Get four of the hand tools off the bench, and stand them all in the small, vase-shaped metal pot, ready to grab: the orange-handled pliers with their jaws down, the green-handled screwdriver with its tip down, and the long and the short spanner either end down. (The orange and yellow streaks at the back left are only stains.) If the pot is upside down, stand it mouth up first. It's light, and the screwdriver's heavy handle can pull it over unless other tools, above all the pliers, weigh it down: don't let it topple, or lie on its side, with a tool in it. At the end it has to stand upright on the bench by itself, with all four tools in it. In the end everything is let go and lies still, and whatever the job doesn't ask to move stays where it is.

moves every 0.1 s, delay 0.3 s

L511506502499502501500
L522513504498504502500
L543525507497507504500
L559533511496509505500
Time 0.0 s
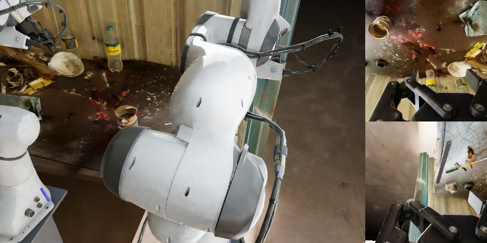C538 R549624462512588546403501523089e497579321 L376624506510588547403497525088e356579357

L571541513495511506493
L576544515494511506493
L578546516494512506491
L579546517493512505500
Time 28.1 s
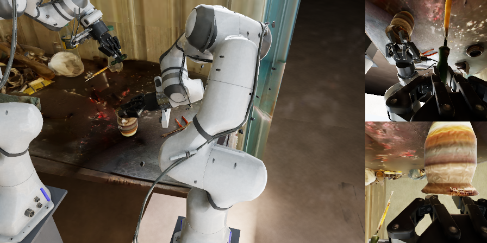C538 R433693511407536507493501400036e525578438 L434657550558578475525513596020e370564457

R523485498
R533478496499500500500
R541478495501499494500
R546480493503498487500
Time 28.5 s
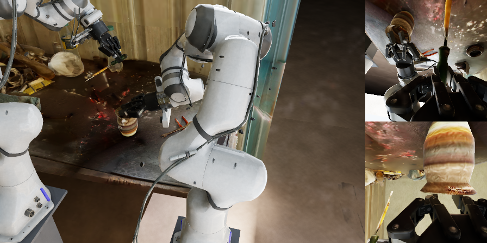C538 R436692511407537507493502400036e525576435 L434657550558578475525513596020e370564457

R547489492505495478500
R547496490507493470500
R546507491508492465500
R544514492509491462500
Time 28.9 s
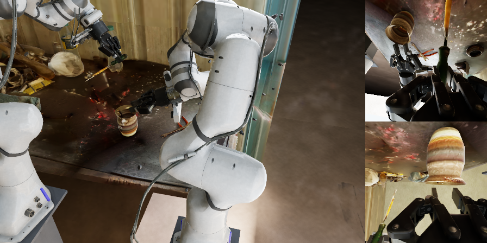C538 R450688511413549505498506400036e524570428 L434657550558578475525513596020e370564457

R541521493508489462500
R539526494507488462500
R538531495505488462500
R536535496504487463500
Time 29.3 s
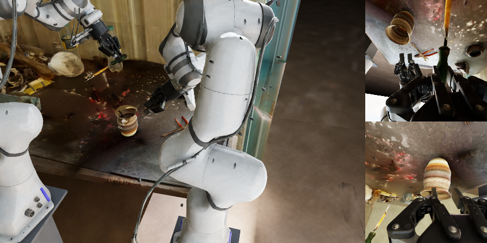C538 R464693509439579503513514402036e518564420 L434657550558578475525513596020e370564457

R534537497503487464495
R532538498502486465495
R525534499500489471500
R519532501499491477500
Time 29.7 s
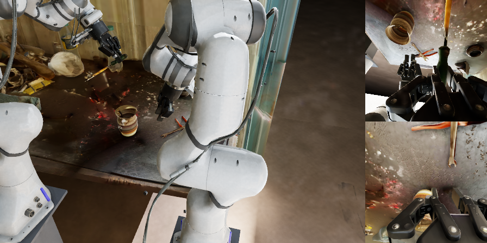C538 R475700507470596500531510405035e513563419 L434657550558578475525513596020e370564457

R510525504499495487500
R505518506499497493500
R502513508
R500511509
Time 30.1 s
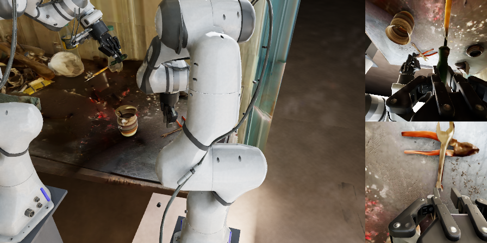C538 R483707505498600500543501410031e509564420 L434657550558578475525513596020e370564457

R499510508
R498510507
R497510505
R498508504
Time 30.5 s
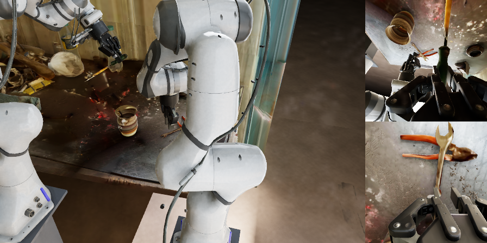C538 R484708506500600500544500410031e508565422 L434657550558578475525513596020e370564457

R499505502
hold
hold
R501497499
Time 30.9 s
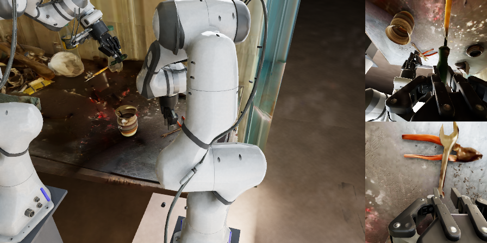C538 R483711507500600499544499410031e507566424 L434657550558578475525513596020e370564457

R501497498
R501497498
R501497497
R501497497
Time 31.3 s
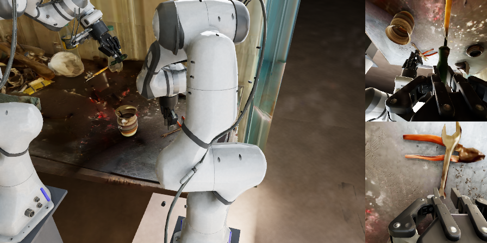C538 R483711508500600499544499410031e507567425 L434657550558578475525513596020e370564457

R501497497
R501497497
R501497497
R501498497
R500499497
R500500497
R500501498
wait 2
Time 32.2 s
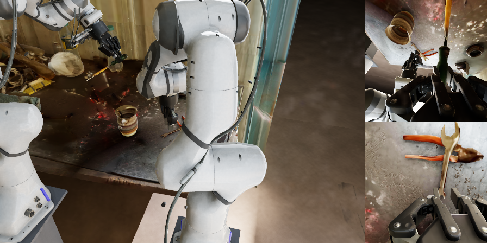C538 R483710507500600499544499410031e507566424 L434657550558578475525513596020e370564457

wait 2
R499508500501502501500
R499514500500503501500
R499519500501503501500
R498521503501503501500
R498521504501503501500
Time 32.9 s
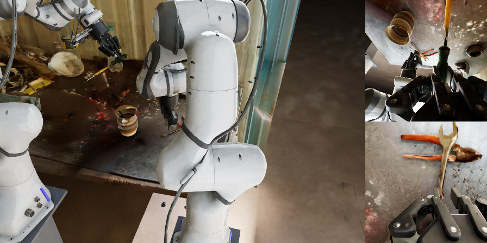C538 R483711506501600498543498410031e507567424 L434657550558578475525513596020e370564457

R499520506
R499519507
R499518508
R498516508
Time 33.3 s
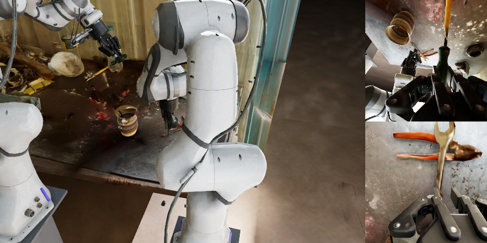C538 R483714505500600497541497409031e507568426 L434657550558578475525513596020e370564457

R498515508
R498515509
R498513509
R498511509
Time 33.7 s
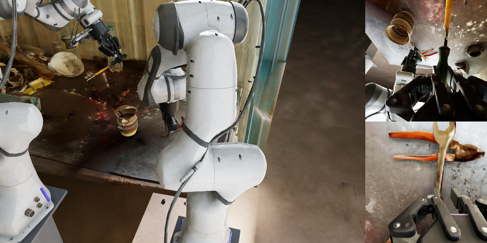C538 R483717504500600497540497409031e507569427 L434657550558578475525513596020e370564457

R498510509
R498509509
R498508508
R498506507
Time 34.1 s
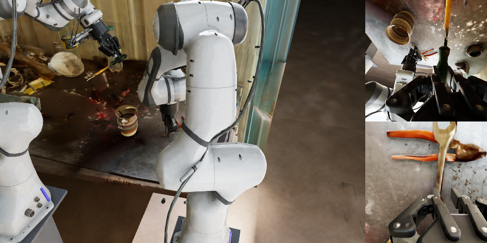C538 R483718504500600498540498408031e507570429 L434657550558578475525513596020e370564457

R499503505
R500501503
hold
hold
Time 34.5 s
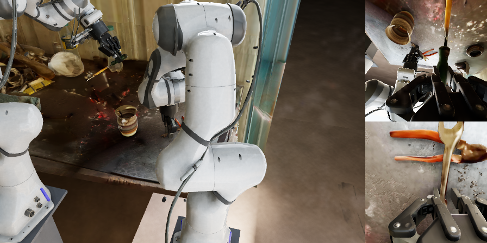C538 R483721506500600499540499408031e507571430 L434657550558578475525513596020e370564457

R500499498
R500499498
R500499498
R500499498
R500499498
R500499498
R500499498
R500499498500500500469
R501499498500500500469
R501499498500500500472
